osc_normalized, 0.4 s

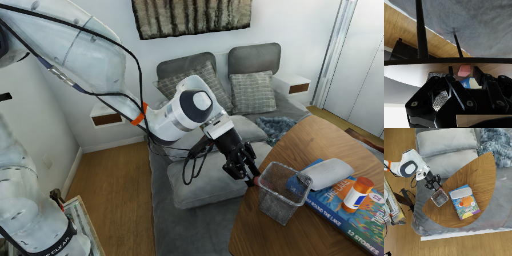R 518 -333 19, 15 -68 -72, 98 22 -1, 41. Camera 137 -507 451, 54 64 -55, 75 -66 -2

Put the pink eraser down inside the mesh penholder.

[0.000, 0.000, 0.000, 0.000, 0.000, 0.000, 0.06]
